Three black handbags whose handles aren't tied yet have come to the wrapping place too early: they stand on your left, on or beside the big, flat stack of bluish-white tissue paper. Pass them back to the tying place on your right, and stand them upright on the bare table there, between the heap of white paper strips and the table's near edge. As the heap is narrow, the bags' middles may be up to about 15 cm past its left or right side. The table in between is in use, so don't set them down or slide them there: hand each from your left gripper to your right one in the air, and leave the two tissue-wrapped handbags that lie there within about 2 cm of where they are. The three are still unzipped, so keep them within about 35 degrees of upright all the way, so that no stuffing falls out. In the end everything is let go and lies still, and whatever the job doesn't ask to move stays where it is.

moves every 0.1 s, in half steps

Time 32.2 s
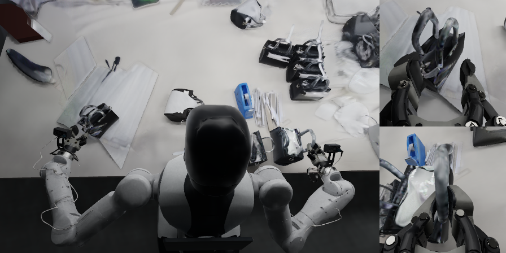C571 R651770316483535592596525508011e599750211 L359764334519530593598500479053e392714218

R492520497e489496489 L484512501
R494512497 L494504503
R494504501
R496502500
R494502503
R494502503
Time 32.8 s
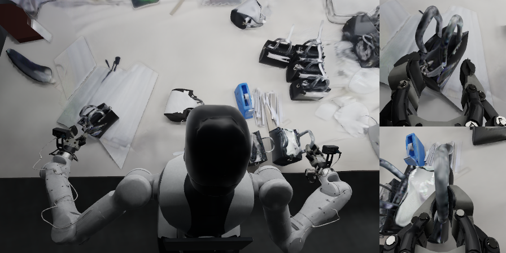C571 R651772316483535592596526507011e598749210 L358765334519530594598501480053e392715220

hold
hold
hold
R500518500500498498490 L506512518
R498536502 L511524533
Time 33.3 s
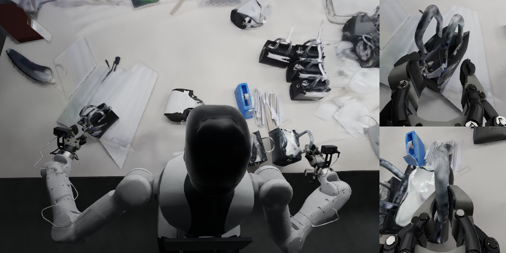C571 R650774316483536592597525508011e598750211 L358767336518530594598501481053e391715221

R498542504500496500490 L514526541
R498534504e508500505 L509524539498500500500
R500524504502498500490e512490497 L509516529e486494525
R498520498 L508514523
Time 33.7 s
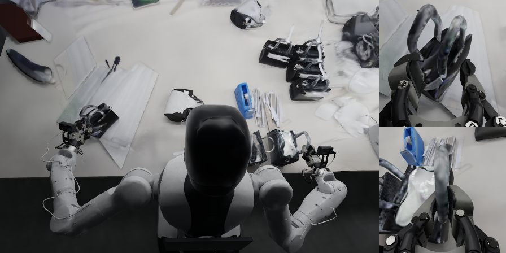C571 R650780316481535592596524510011e599751212 L360771343518530593598501481053e388716227

R498516498 L506514518
R500510500 L504512518
R500508502e511486493 L503508516
R500506500e515480489 L503504510
